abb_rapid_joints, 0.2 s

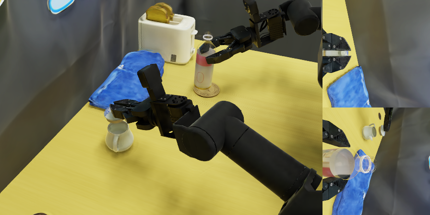R joints 45 -29 -6 -140 -18 18 17, 352 -161 169, 77 54 -35, 57 -82 0, 61. L joints 11 24 -8 -124 21 34 1, 505 177 151, 89 -28 -35, -30 -95 -1, 13. Camera 134 762 711, 29 -72 -64, -93 -37 0
T_ROB_R: MoveAbsJ [44.9,-28.6,-6.3,-139.8,-17.7,17.6,17.3], vmax, fine, tool0;
T_ROB_R: g_MoveTo 61.2;
T_ROB_L: MoveAbsJ [11.1,23.9,-7.7,-123.8,20.9,34.0,1.1], vmax, fine, tool0;
T_ROB_L: g_MoveTo 12.8;

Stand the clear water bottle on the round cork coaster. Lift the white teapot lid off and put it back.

T_ROB_R: MoveAbsJ [46.9,-27.4,-8.8,-136.4,-17.2,13.8,20.6], vmax, fine, tool0;
T_ROB_R: g_MoveTo 20.6;
T_ROB_L: MoveAbsJ [11.6,23.4,-9.3,-119.7,19.4,30.1,0.5], vmax, fine, tool0;
T_ROB_L: g_MoveTo 0.0;
